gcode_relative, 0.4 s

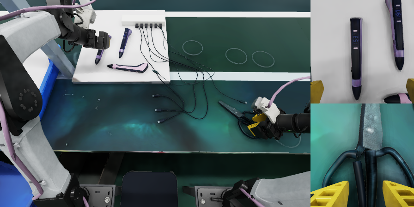R 249 -365 19, 30 39 -87, 78 -63 -2, 38. L 555 254 125, 61 -12 -78, -17 -99 2, 93. Camera 53 -3 563, 45 1 -89, 1 -100 0

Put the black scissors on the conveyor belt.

T1 G91 G1 X-0.3 Y-1.5 Z0.2 A-0.3 B0.1 C-0.2 S38.5
T2 G91 G1 X-2.6 Y-0.6 Z3.3 A0.0 B0.0 C0.0 S94.4
